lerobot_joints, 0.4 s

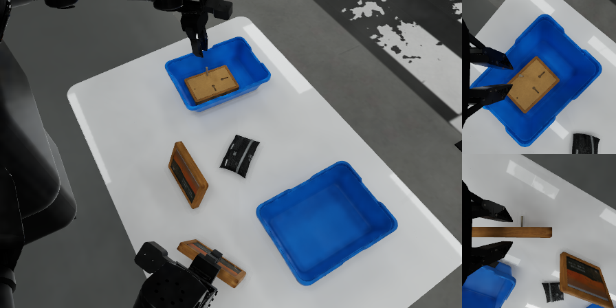R joints -55 -94 112 -137 27 25 21, 236 -288 99, 29 25 -93, 83 42 37, 42. L joints -59 43 -66 -72 2 64 -61, 538 340 136, 6 -6 -100, -76 -64 -1, 30. Camera 203 -455 934, 24 43 -87, 87 -50 -1
{"right_j1.pos": -54.8, "right_j2.pos": -94.3, "right_j3.pos": 112.5, "right_j4.pos": -136.8, "right_j5.pos": 26.6, "right_j6.pos": 25.0, "right_j7.pos": 21.4, "right_grip.pos": 43, "left_j1.pos": -59.5, "left_j2.pos": 42.6, "left_j3.pos": -66.1, "left_j4.pos": -72.1, "left_j5.pos": 2.2, "left_j6.pos": 63.7, "left_j7.pos": -61.4, "left_grip.pos": 30}

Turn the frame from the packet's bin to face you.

{"right_j1.pos": -54.8, "right_j2.pos": -94.2, "right_j3.pos": 112.5, "right_j4.pos": -136.8, "right_j5.pos": 26.6, "right_j6.pos": 25.0, "right_j7.pos": 21.4, "right_grip.pos": 37, "left_j1.pos": -59.5, "left_j2.pos": 42.6, "left_j3.pos": -66.1, "left_j4.pos": -72.1, "left_j5.pos": 2.2, "left_j6.pos": 63.9, "left_j7.pos": -61.6, "left_grip.pos": 31}
